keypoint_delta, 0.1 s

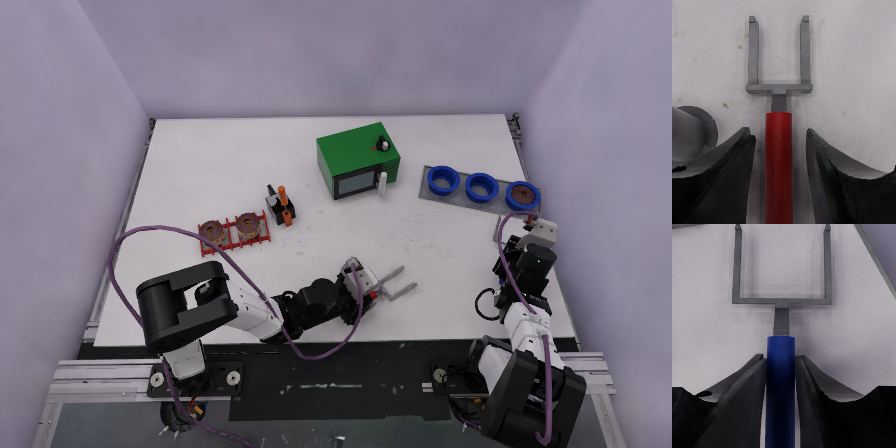R 417 883 429, 33 51 79, 92 2 -40, 20. L 73 899 343, 81 36 47, 51 -1 -86, 40. Camera 941, 0 86 51, 100 0 0

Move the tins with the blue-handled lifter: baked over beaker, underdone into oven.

R501497501518499494482498510 L492505495499508496493508503
